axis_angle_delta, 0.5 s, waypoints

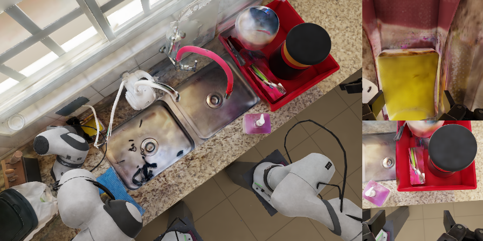R 201 -590 462, 26 -2 -97, -9 -100 0, 88. L 702 310 45, 19 -23 -95, 98 1 19, 88. Camera 318 16 1214, 13 -9 -99, -58 -82 0

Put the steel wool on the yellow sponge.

right position: -0.1 0.0 -0.1; rotation: -0.78 0.04 0.62 0.7; gripper: 8.8
left position: -5.5 2.6 5.0; rotation: 0.69 0.71 0.14 0.2; gripper: 8.8
